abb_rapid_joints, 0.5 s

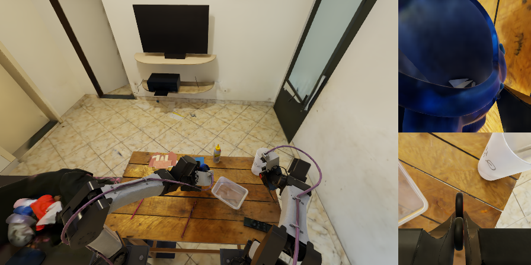R joints -33 71 50 -32 -38 -47, 295 -351 152, 73 26 -63, 42 -90 11, 8. L joints -45 93 58 -11 -7 52, 330 -4 113, 57 -40 -71, -80 -7 -60, 83. Camera -88 -64 832, 70 2 -71, 3 -100 0
T_ROB_R: MoveAbsJ [-32.8,70.8,49.8,-32.4,-37.7,-47.4], vmax, fine, tool0;
T_ROB_R: g_MoveTo 8.4;
T_ROB_L: MoveAbsJ [-45.2,93.2,58.3,-11.1,-6.9,51.7], vmax, fine, tool0;
T_ROB_L: g_MoveTo 83.2;

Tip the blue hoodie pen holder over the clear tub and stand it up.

T_ROB_R: g_MoveTo 0.0;
T_ROB_L: MoveAbsJ [-58.3,109.4,80.5,-25.7,-26.3,54.1], vmax, fine, tool0;
T_ROB_L: g_MoveTo 41.8;
